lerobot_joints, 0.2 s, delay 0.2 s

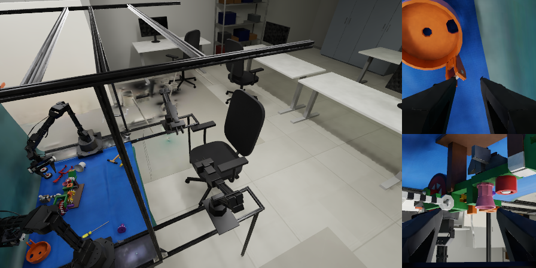R joints -51 4 25 54 62 71, 197 -119 175, -35 66 -67, -88 -48 -2, 49. L joints 60 1 20 -1 58 -106, 320 279 146, 6 -4 -100, 97 -23 7, 21. Camera -346 1033 1182, -32 -70 -63, -91 42 0
{"right_j1.pos": -51.3, "right_j2.pos": 3.7, "right_j3.pos": 25.4, "right_j4.pos": 54.4, "right_j5.pos": 62.2, "right_j6.pos": 71.1, "right_grip.pos": 74, "left_j1.pos": 60.0, "left_j2.pos": 1.2, "left_j3.pos": 19.5, "left_j4.pos": -0.6, "left_j5.pos": 58.2, "left_j6.pos": -106.2, "left_grip.pos": 32}

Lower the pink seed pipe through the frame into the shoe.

{"right_j1.pos": -51.3, "right_j2.pos": 3.7, "right_j3.pos": 25.4, "right_j4.pos": 54.4, "right_j5.pos": 62.2, "right_j6.pos": 71.1, "right_grip.pos": 74, "left_j1.pos": 59.5, "left_j2.pos": 3.4, "left_j3.pos": 25.3, "left_j4.pos": -0.6, "left_j5.pos": 52.5, "left_j6.pos": -105.6, "left_grip.pos": 33}
